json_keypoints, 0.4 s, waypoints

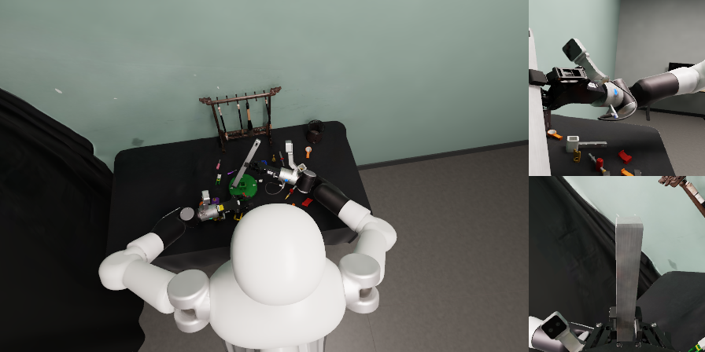R 509 54 252, 33 92 20, 74 -12 -67, 20. L 383 71 150, 18 -98 0, -98 -18 10, 29. Camera -40 21 1267, 43 -2 -90, -10 -99 -2
{"right": {"points": [469.4, -56.1, 227.8, 494.4, 56.8, 265.6, 523.7, 52.1, 239.1]}, "left": {"points": [361.3, 188.6, 149.7, 359.5, 66.2, 152.2, 407.3, 75.1, 147.3]}}

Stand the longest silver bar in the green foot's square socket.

{"right": {"points": [416.2, -58.7, 211.6, 480.9, 33.4, 254.4, 489.9, 33.2, 236.5]}, "left": {"points": [361.3, 188.5, 149.7, 359.5, 66.1, 152.1, 407.2, 75.0, 147.3]}}
